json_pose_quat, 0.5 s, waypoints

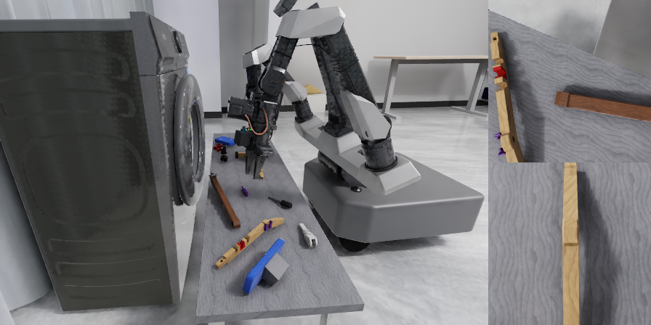R 247 -90 374, 2 12 -99, 100 -5 1, 29. L 338 335 456, 20 9 -97, 38 -93 -1, 30. Camera 451 1023 770, -12 -92 -37, -99 13 -1
{"right": {"position": [0.247, -0.090, 0.374], "rotation": [0.039, -0.723, -0.688, -0.048], "gripper": 0.029}, "left": {"position": [0.338, 0.335, 0.456], "rotation": [0.025, -0.975, -0.191, -0.110], "gripper": 0.030}}

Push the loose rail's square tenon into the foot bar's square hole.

{"right": {"position": [0.246, -0.090, 0.374], "rotation": [0.038, -0.726, -0.685, -0.045], "gripper": 0.031}, "left": {"position": [0.351, 0.440, 0.391], "rotation": [0.064, -0.927, -0.323, -0.180]}}
